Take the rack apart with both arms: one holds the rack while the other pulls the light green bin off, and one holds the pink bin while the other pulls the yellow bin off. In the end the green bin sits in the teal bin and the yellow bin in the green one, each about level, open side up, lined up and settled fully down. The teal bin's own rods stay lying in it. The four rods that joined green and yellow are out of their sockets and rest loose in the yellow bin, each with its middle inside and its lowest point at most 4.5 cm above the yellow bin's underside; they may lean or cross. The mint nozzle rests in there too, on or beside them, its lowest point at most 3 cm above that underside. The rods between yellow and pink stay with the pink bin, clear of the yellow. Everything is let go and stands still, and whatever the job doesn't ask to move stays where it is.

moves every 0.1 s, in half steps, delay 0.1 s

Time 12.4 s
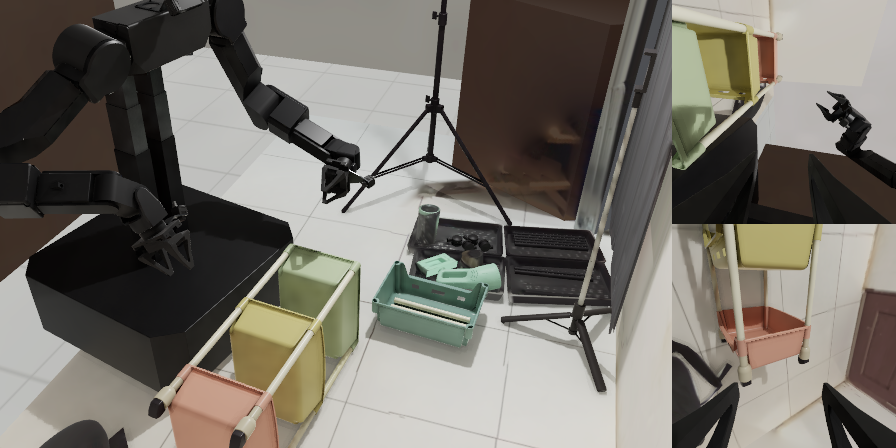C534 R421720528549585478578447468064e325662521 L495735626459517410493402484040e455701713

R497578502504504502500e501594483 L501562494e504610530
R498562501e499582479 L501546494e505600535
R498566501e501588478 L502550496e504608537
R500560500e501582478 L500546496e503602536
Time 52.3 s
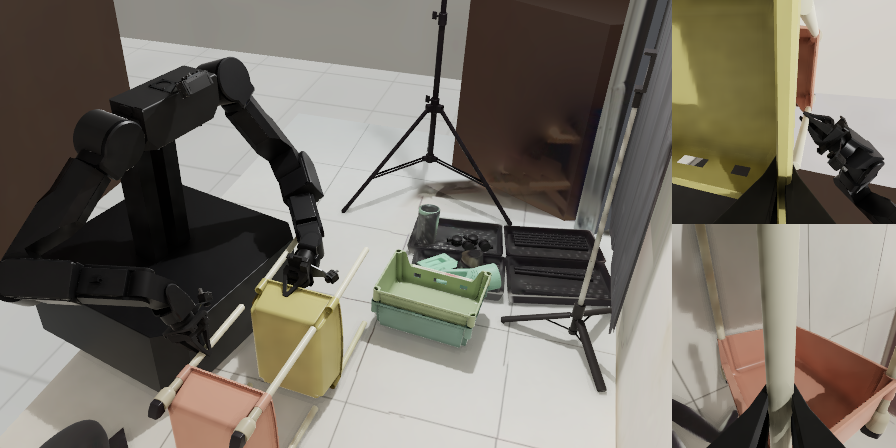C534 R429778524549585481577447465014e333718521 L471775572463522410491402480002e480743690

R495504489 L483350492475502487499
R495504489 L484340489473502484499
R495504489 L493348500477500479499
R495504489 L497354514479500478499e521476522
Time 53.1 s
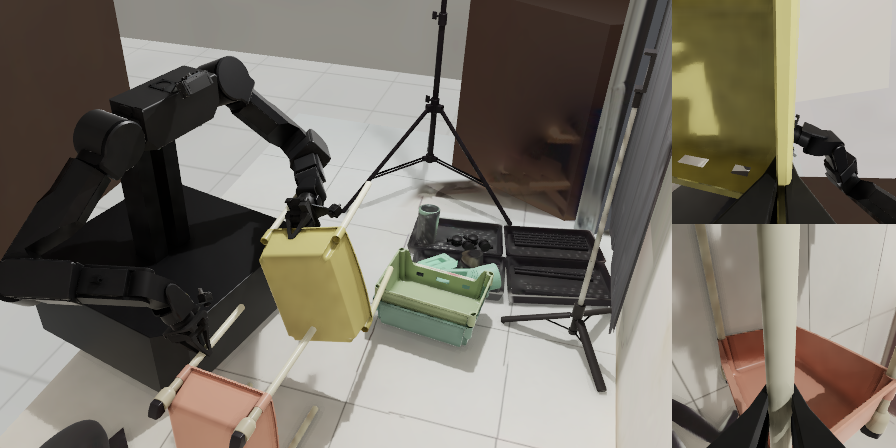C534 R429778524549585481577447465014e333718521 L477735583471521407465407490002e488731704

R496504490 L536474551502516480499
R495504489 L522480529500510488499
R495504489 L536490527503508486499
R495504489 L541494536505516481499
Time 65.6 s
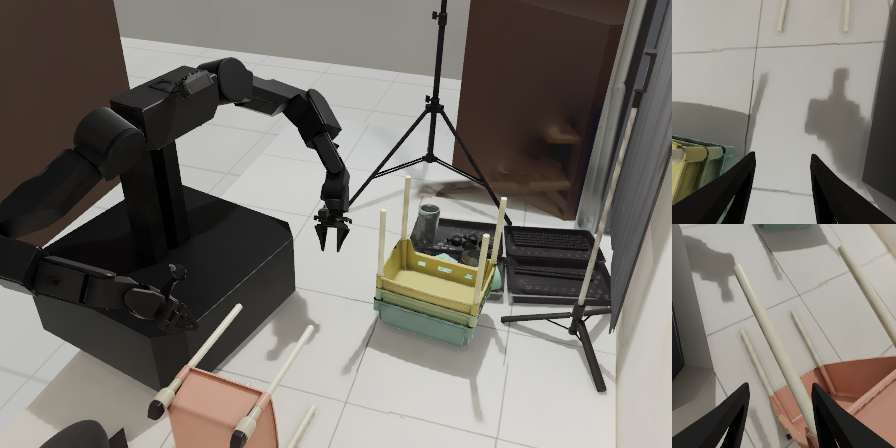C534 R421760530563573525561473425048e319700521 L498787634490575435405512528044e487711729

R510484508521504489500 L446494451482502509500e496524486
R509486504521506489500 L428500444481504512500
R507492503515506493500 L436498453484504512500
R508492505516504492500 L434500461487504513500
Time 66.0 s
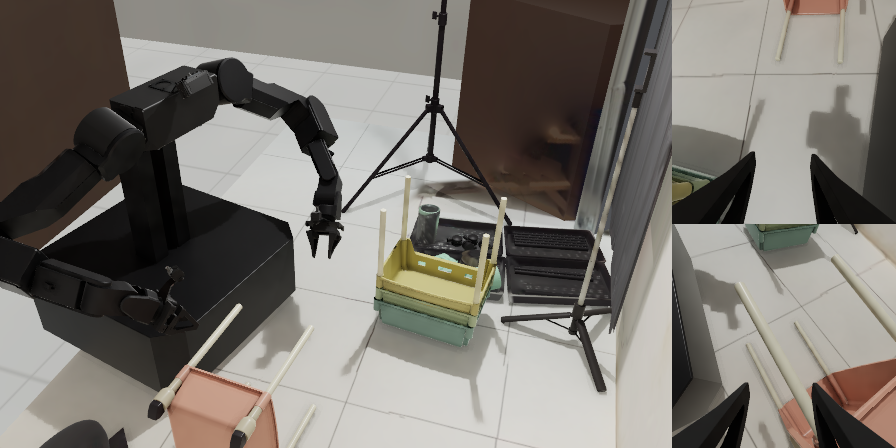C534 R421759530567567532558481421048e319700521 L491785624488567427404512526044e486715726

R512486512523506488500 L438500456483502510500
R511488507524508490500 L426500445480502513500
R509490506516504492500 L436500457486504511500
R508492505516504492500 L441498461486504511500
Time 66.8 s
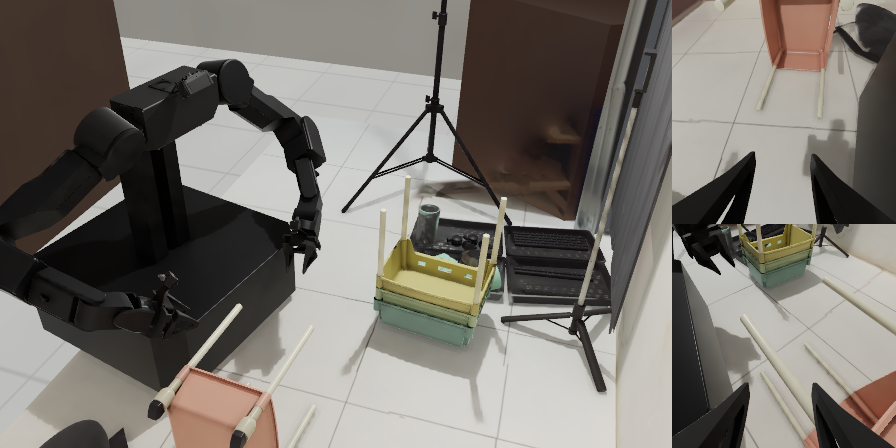C534 R422756531574552543551499414048e318702522 L474784606482547414403506524044e481729718

R508492509504500495500 L445504461485500509500
R510492508 L433506452484502512500
R510490508503500493500 L443510465488502512500e485532472
R510490508503500493500 L462514476494500509500
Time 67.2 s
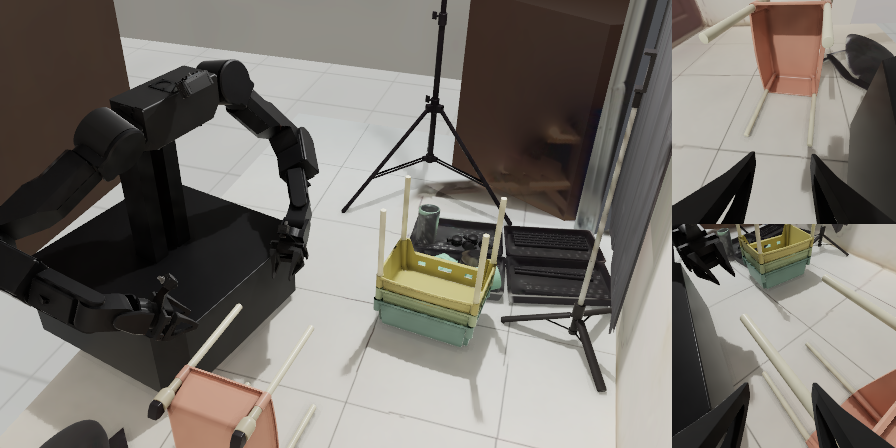C534 R422757531574551543550500414048e318703523 L465782597480535409403504523044e477736713

R509492506 L468516482494502506500
R506494506 L471508476493500507500
R503496505 L469508479494502506500
R502498503 L474510488496502505500
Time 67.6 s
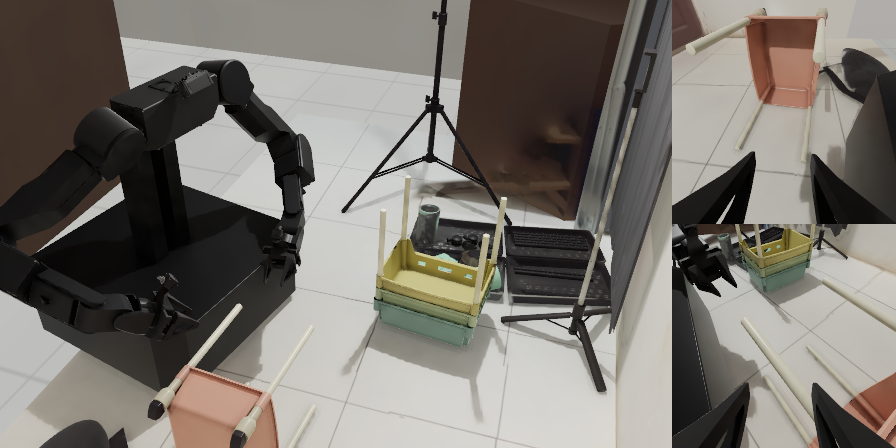C534 R422757532575550544550501413048e318704523 L460782592478529407403503523044e476739709

L477516493499500506500
L477514493
L474514495499500506500
L475512494496502505500
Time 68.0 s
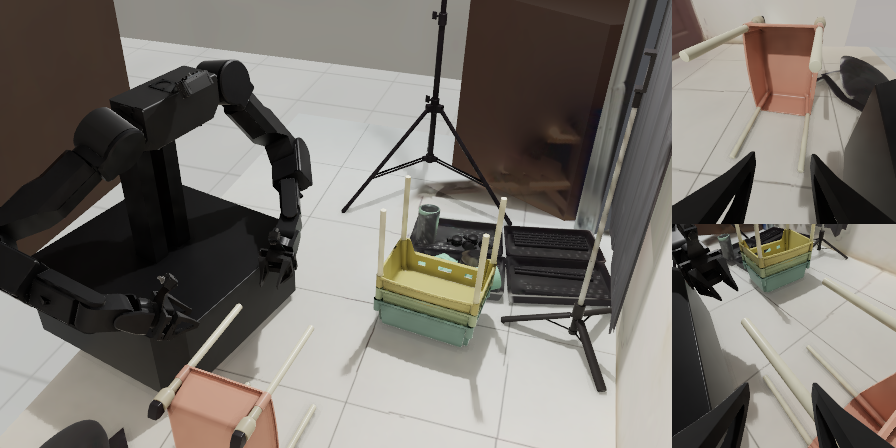C534 R422757532575550544550501413048e318704523 L458781589478526406403502523044e474741706

L476514496
L480514498
L485512502
L486512504
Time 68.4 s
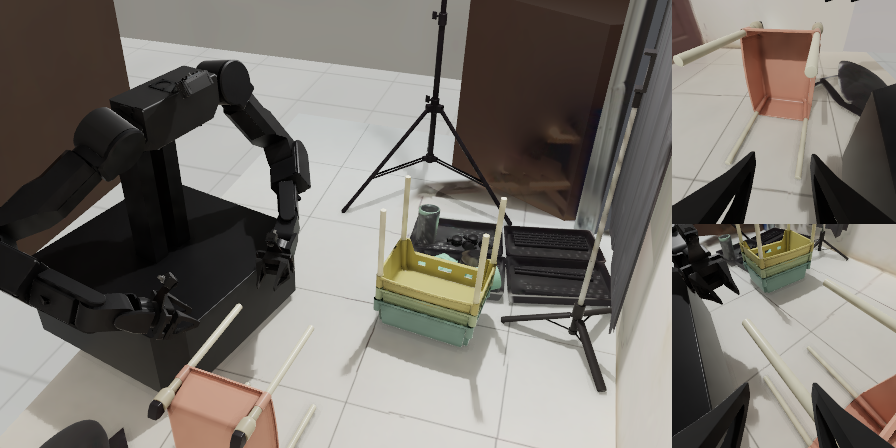C534 R422756532575550544550501413048e318704523 L456781587478523405403501523044e474743705

L487512506
L487512506
L487512506
L490510504
L494506501
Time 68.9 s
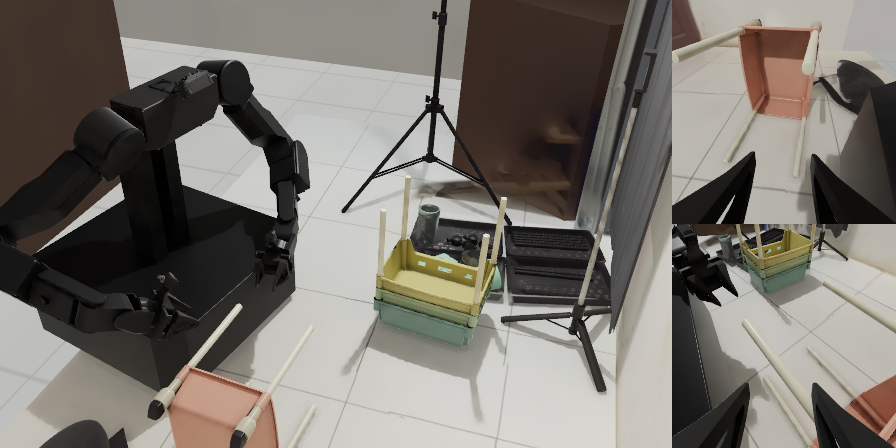C534 R422756532575549544550501413048e318704523 L455782588477524406403500523044e473743705

hold
hold
hold
hold
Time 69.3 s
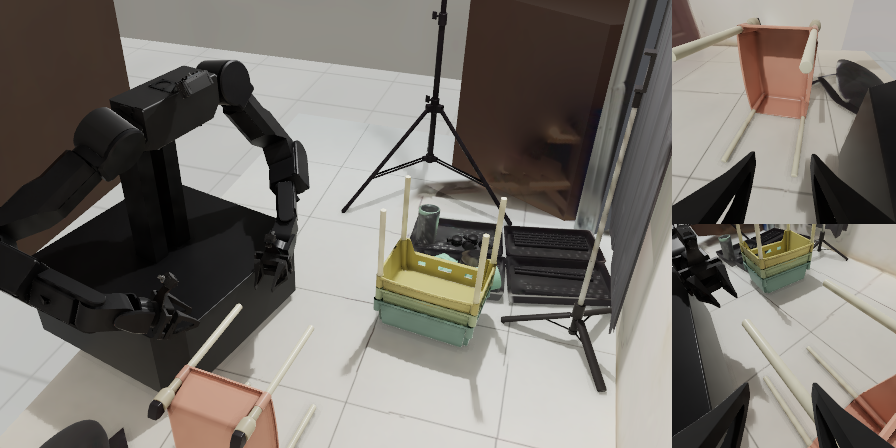C534 R423756532575549544550501413048e319704523 L455783588477524406403500523044e473743705

hold
B503503501
B505508502
B508512503
B510515503
B511517503
B511517503
B511517503
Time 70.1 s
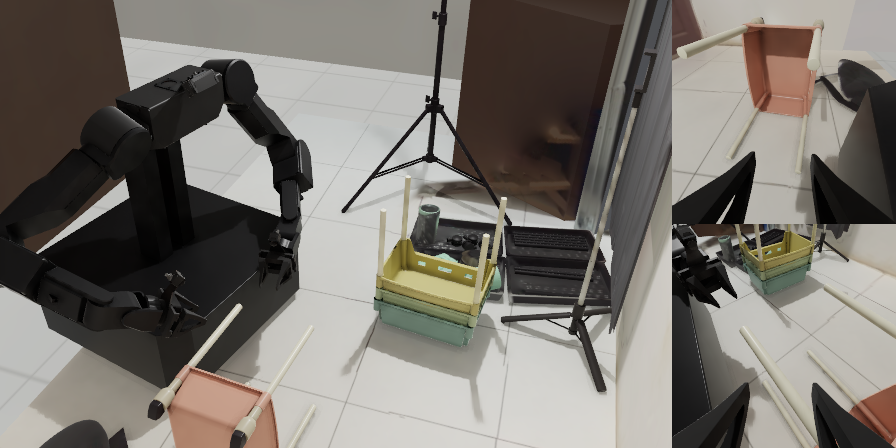C534 R427756534575549544551501414048e322704525 L459783590478524406403500523044e476743707

B511517504
B510517504
B510517504
B510517504
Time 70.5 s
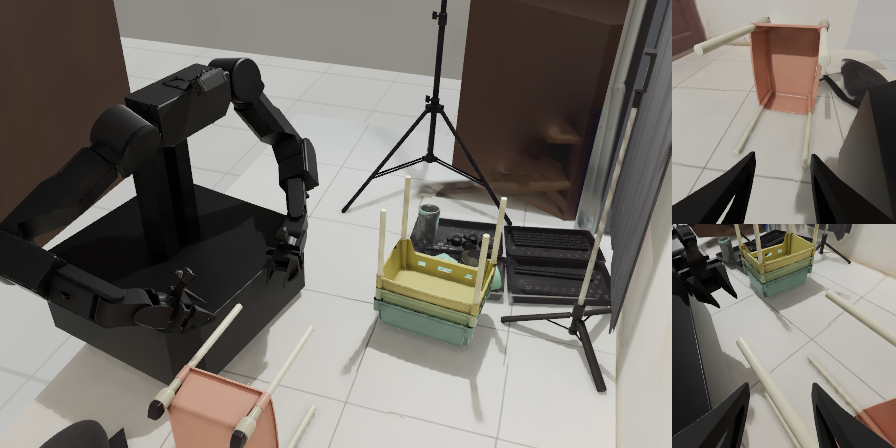C534 R432756537575549545551501414048e328704526 L463783593478524405403500522044e480743710

B511517503
B511517503
B511517504
B511517504
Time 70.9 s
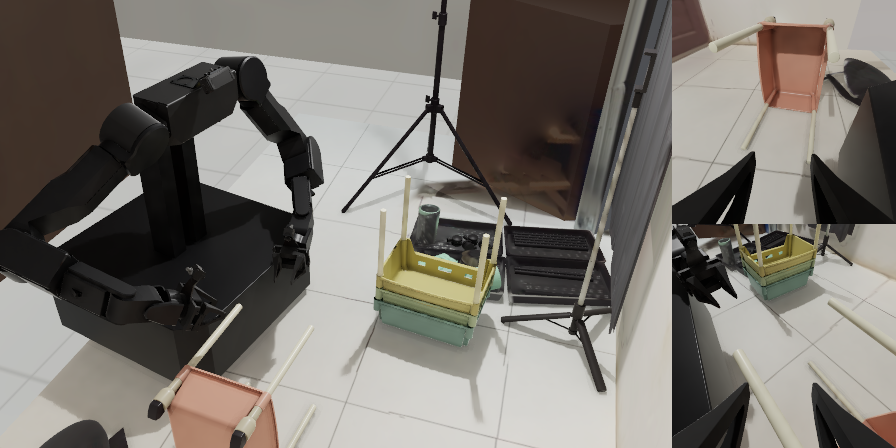C534 R437756539574549545552501414048e333704528 L468783596479524405402500522044e484743713

B511518504
B511518504
B511518503
B511517503
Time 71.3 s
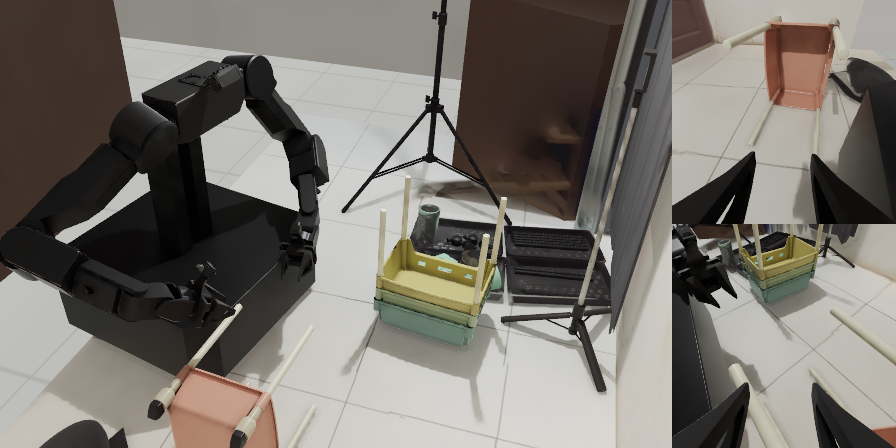C534 R442756542574549546552501415048e338704530 L473783599480524405402500521044e488743716

B511517503
B511517503
B510517504
B510517504
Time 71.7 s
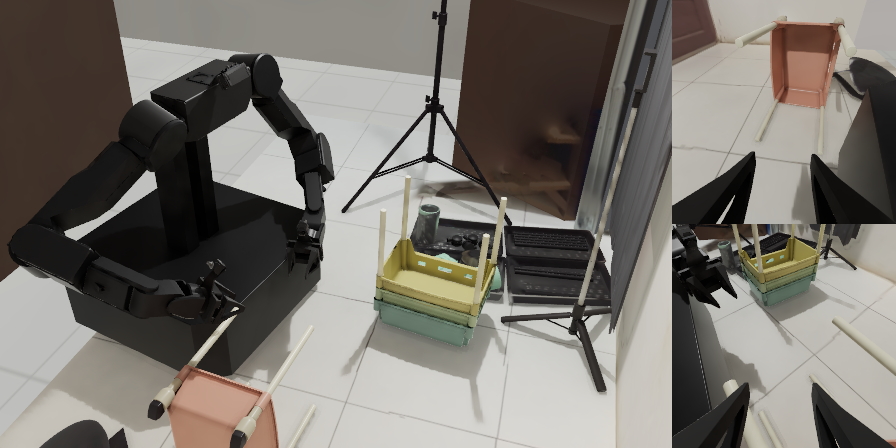C534 R447756545574549546553501415048e343704532 L477783602480524405402500520044e492743719

B510517504
B511517504
B511517504
B511517503
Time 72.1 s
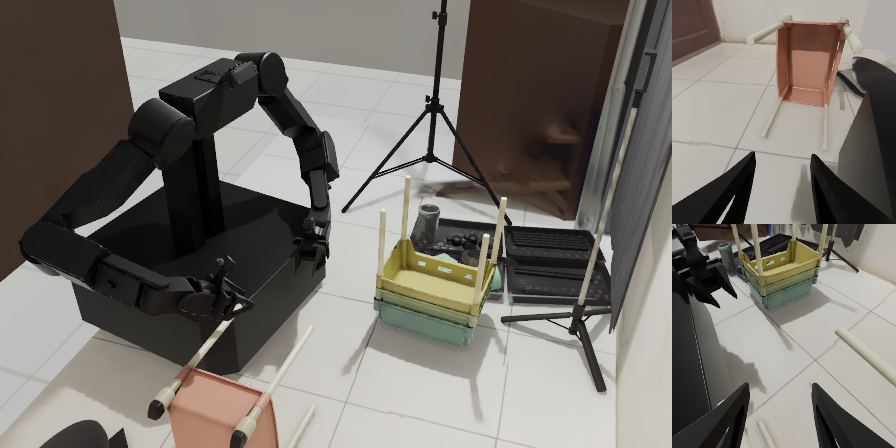C534 R452756548573549547554501416048e348704534 L482783605481524405402500519044e495743723

B511517503
B511517503
B511517504
B511517504
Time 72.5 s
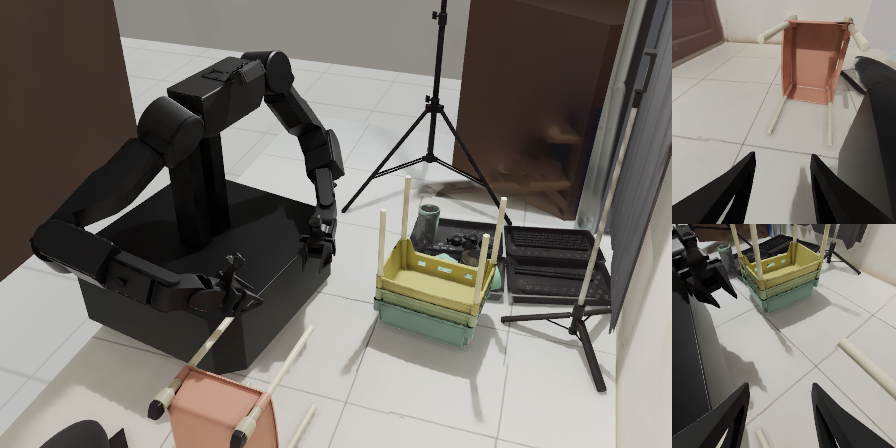C534 R457756551573549547554501416048e354704536 L487783608482524405402500519044e499743726

B511517504
B511517503
B510517503
B510518504
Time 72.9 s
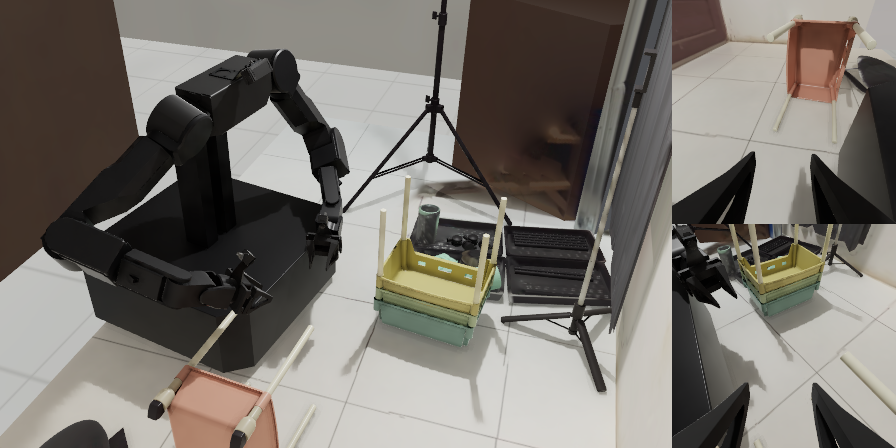C534 R462756553573549548555501416048e359704539 L491783611482524405402500518044e503743729

B510518504
B511518504
B511517503
B511517503
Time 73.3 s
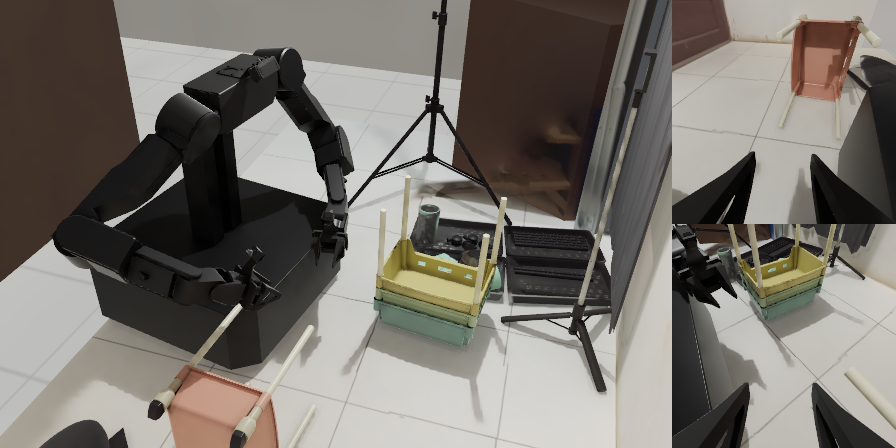C534 R467756557572549548555501417048e364704541 L496783614483524404402500517044e507743732

B511517503
B511517504
B511517504
B511517504
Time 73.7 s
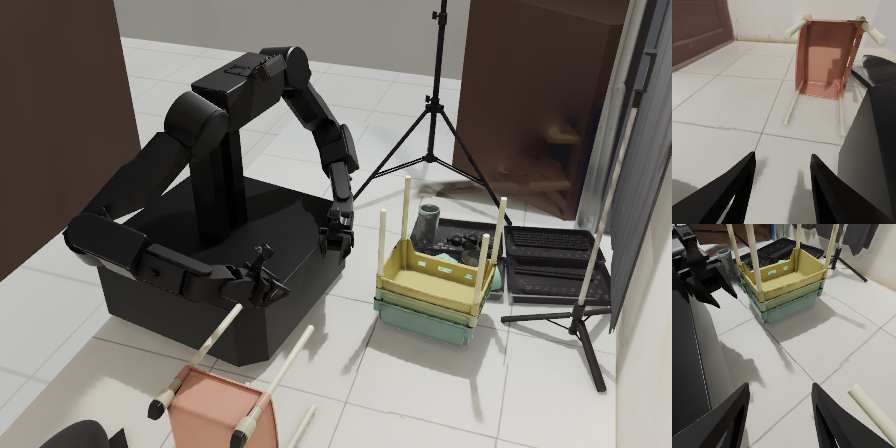C534 R472756559572549549556501417048e369704543 L501783617484524404401500517044e511743735

B511517504
B511517504
B511517503
B511517503
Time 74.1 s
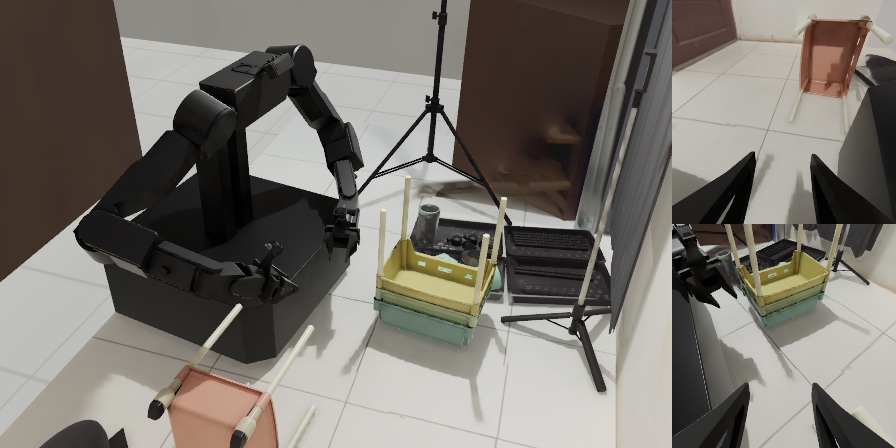C534 R477756562571549549557501418048e374704545 L505783620485524404401500516044e514743739

B511517503
B510517504
B510517504
B510517504
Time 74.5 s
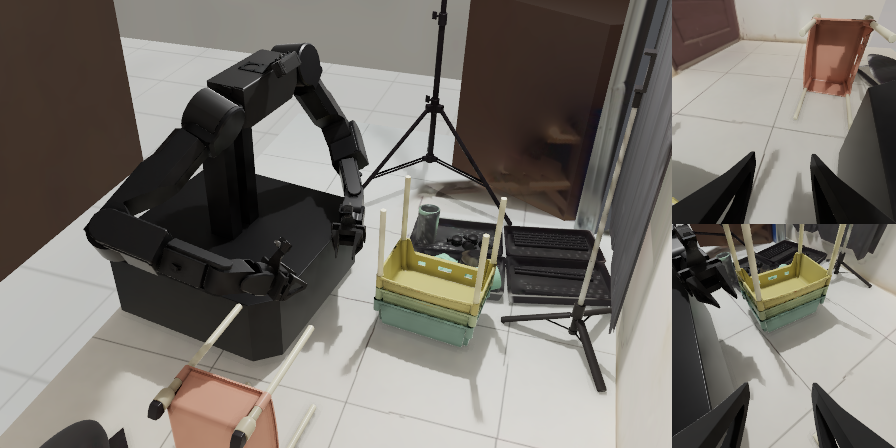C534 R482756565571549550557501418048e379704547 L510783623485524404401500515044e518743742

B511517504
B511517504
B511517503
B511517503
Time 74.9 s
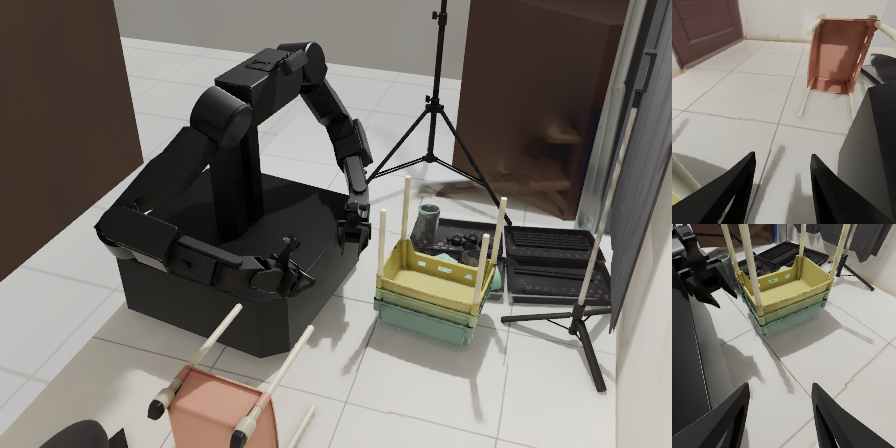C534 R487756568571549551558501418048e384704550 L514783627486524404401500514044e522743745

B511517503
B511517503
B511517504
B511518504
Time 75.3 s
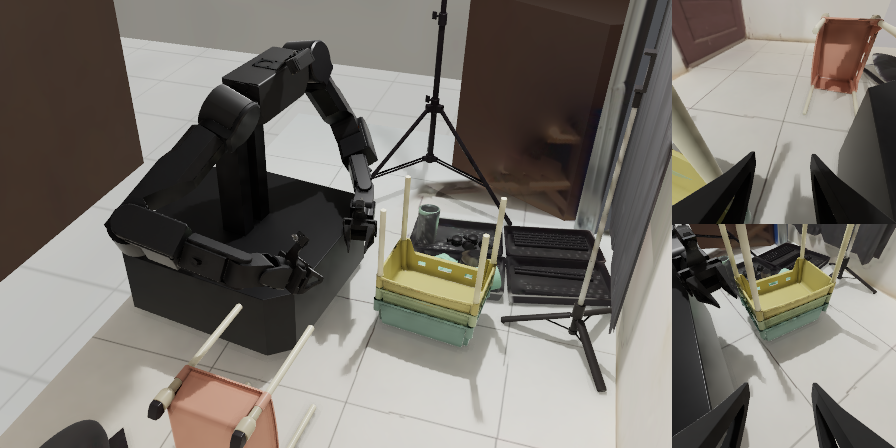C534 R492756571570549551558501419048e389704552 L519783630487524404401500514044e525743748

B511518504
B511518504
B511517503
B511517503
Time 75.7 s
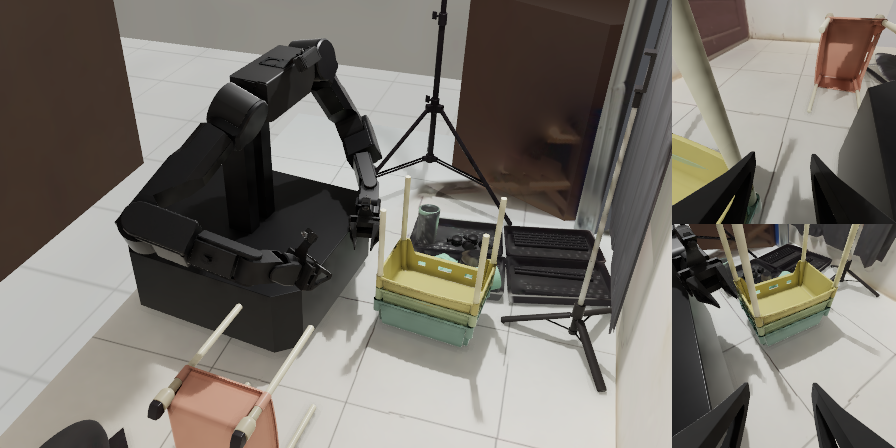C534 R497756575570549552559501419048e395704555 L523783633487524404401500513044e529743752

B511517504
B510517504
B508513503
B505509501
